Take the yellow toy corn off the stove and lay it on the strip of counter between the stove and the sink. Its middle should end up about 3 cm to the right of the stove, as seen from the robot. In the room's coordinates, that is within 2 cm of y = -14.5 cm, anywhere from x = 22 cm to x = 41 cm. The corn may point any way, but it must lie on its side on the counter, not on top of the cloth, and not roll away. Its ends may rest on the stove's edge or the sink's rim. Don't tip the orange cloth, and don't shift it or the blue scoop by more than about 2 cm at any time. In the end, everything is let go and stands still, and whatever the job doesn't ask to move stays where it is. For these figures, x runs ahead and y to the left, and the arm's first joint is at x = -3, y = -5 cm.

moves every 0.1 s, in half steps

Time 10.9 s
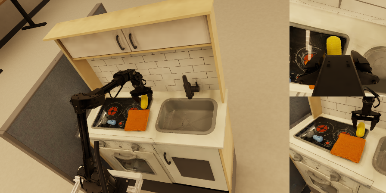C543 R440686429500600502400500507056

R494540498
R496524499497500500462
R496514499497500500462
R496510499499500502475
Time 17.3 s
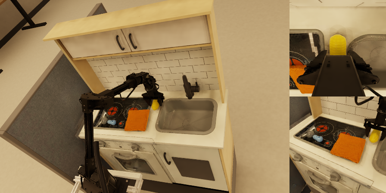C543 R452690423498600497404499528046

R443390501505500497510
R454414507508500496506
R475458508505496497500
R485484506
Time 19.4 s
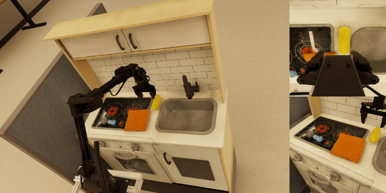C543 R447675422500600500404500529055

hold
hold
hold
hold
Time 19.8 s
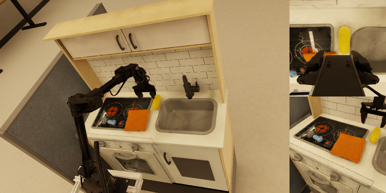C543 R447675422500600500404500529055

done
